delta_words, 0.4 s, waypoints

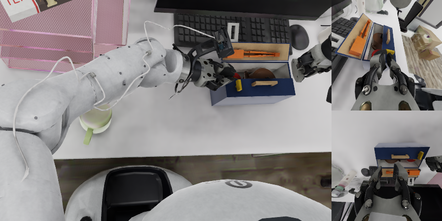R 519 635 262, 2 99 -14, -100 0 -9, 30. L 353 709 260, 97 25 0, 9 -34 -94, 0. Camera 851, 23 95 22, 97 -24 0

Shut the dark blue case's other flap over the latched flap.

R right 0 tipaway 0 open 1 L left 26 down 2 away 12 tipaway 0
